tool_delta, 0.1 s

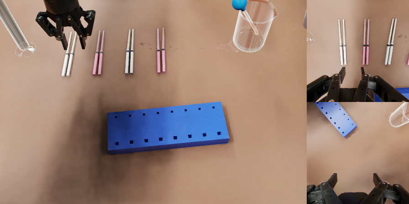R 286 454 304, 0 100 0, 57 0 82, 88. L -229 607 553, 0 99 -13, 100 0 0, 42. Camera 706, -4 85 52, 100 5 0

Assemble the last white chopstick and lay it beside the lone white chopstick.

R500500500500500500499 L489522485500506500541
